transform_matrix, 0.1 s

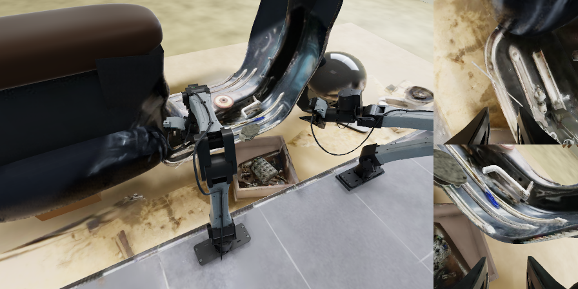R 275 -182 134, 80 43 -42, 60 -62 50, 34. L 357 330 117, 16 33 -93, 93 -38 2, 25. Camera -217 462 769, 59 -28 -76, -43 -90 0
right matrix: 0.044 0.604 0.796 0.275 0.657 -0.618 0.433 -0.182 0.753 0.504 -0.424 0.134; gripper: 0.034
left matrix: 0.345 0.925 0.159 0.357 0.863 -0.379 0.333 0.330 0.368 0.022 -0.929 0.117; gripper: 0.025

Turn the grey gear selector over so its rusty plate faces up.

right matrix: -0.243 0.559 0.793 0.288 0.654 -0.509 0.560 -0.144 0.717 0.654 -0.241 0.137
left matrix: 0.112 0.993 0.042 0.356 0.917 -0.120 0.380 0.332 0.382 -0.004 -0.924 0.101
